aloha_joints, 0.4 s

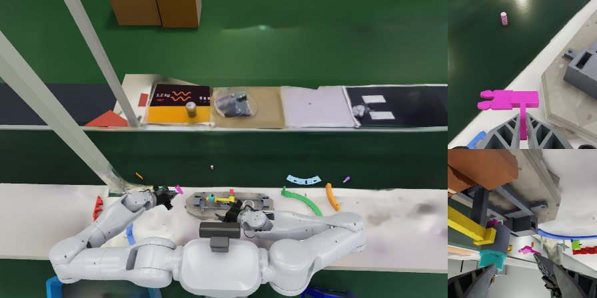R joints -34 -31 -15 -132 -122 -12 21, 283 32 141, 41 73 -55, -87 50 1, 45. L joints 98 -8 -62 -107 -50 9 -20, 374 254 90, 50 -52 -70, -75 -65 -5, 5. Camera -124 -32 1317, 53 4 -85, 3 -100 -2
[1.712, -0.145, -1.079, -1.862, -0.865, 0.150, -0.348, 0.05, -0.591, -0.535, -0.270, -2.296, -2.128, -0.203, 0.374, 0.54]

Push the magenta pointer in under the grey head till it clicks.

[1.727, -0.111, -1.070, -1.901, -0.850, 0.131, -0.371, 0.00, -0.591, -0.535, -0.270, -2.296, -2.128, -0.202, 0.374, 0.55]
